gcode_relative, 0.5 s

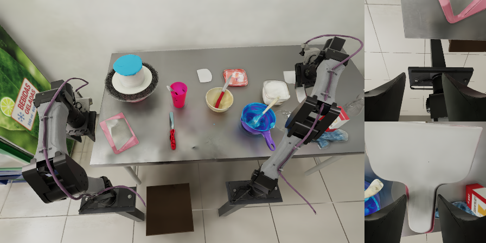R 403 -563 205, 49 -14 -86, -4 -99 14, 43. L 201 371 180, 13 0 -99, 2 -100 0, 50. Camera -169 12 890, 51 -3 -86, -6 -100 0

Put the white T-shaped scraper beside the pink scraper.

T1 G91 G1 X-7.4 Y54.4 Z4.6 A1.8 B1.0 C0.5 S0.0
T2 G91 G1 X0.0 Y0.0 Z0.0 A0.0 B0.0 C0.0 S49.9
